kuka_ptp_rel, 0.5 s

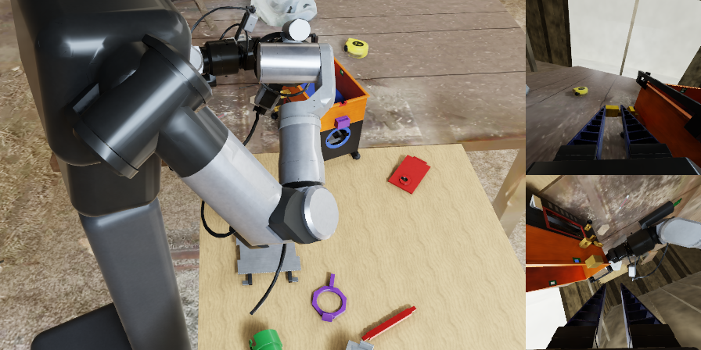R joints -39 -27 34 -123 -48 63 114, 360 119 264, 28 77 -57, -74 55 39, 28. L joints -20 59 -57 -92 -85 45 -65, 496 264 151, 98 -20 -1, -19 -96 20, 29. Camera -108 -718 895, 32 61 -73, 89 -46 0

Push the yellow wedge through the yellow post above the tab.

R: GRIP(28.6)
L: PTP_REL {A1 -0.06, A2 -0.11, A3 -0.05, A4 -0.45, A5 0.59, A6 0.03, A7 1.06}
L: GRIP(28.2)
